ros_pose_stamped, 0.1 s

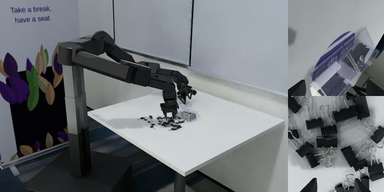R 566 -62 56, -1 17 -99, 90 42 7, 36. L 598 263 58, 40 -72 -56, 62 -24 75, 60. Camera 987 -1670 802, -32 88 -34, 94 34 0
right_pose: {position: {x: 0.5657, y: -0.0616, z: 0.0563}, orientation: {x: -0.534, y: -0.841, z: -0.071, w: 0.049}}
right_gripper: {position: 0.0356}
left_pose: {position: {x: 0.5983, y: 0.2634, z: 0.0579}, orientation: {x: 0.787, y: 0.401, z: 0.017, w: 0.468}}
left_gripper: {position: 0.0601}

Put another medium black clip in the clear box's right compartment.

right_pose: {position: {x: 0.5551, y: -0.0527, z: 0.0482}, orientation: {x: -0.545, y: -0.830, z: -0.088, w: 0.080}}
right_gripper: {position: 0.0365}
left_pose: {position: {x: 0.5983, y: 0.2636, z: 0.0579}, orientation: {x: 0.787, y: 0.402, z: 0.018, w: 0.467}}
left_gripper: {position: 0.0605}
